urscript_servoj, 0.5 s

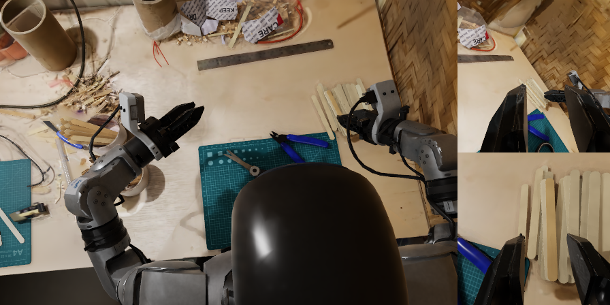R joints -18 -41 0 -1 48 55 17, 314 -189 42, 59 42 -69, 31 -91 -29, 34. L joints -13 33 30 -20 -73 70 -24, 288 121 185, 63 -77 -8, -52 -49 69, 31. Camera 38 64 759, 28 0 -96, -5 -100 -2
servoj([-0.3141, -0.7202, 0.0033, -0.0150, 0.8364, 0.9616, 0.2984]) # right
rq_move(146) # right
servoj([-0.2261, 0.5700, 0.5232, -0.3431, -1.2807, 1.2202, -0.4154]) # left
rq_move(156) # left

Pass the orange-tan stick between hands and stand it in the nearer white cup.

servoj([-0.3327, -0.7123, -0.0053, 0.0077, 0.8279, 0.9426, 0.2944]) # right
rq_move(147) # right
servoj([-0.2647, 0.5200, 0.4597, -0.3200, -1.2514, 1.1917, -0.4134]) # left
rq_move(160) # left
